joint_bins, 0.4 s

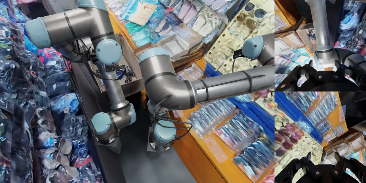R joints 17 -98 90 -90 -62 -71, 382 -549 428, 49 2 -87, 0 100 2, 88. L joints -59 -139 87 11 -86 -171, 262 164 508, 67 34 -66, -39 92 8, 88. Camera -251 -60 1032, 51 6 -86, 12 -99 0

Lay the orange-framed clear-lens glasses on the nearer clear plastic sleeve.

128 128 128 128 128 128 255 194 164 53 145 140 133 255
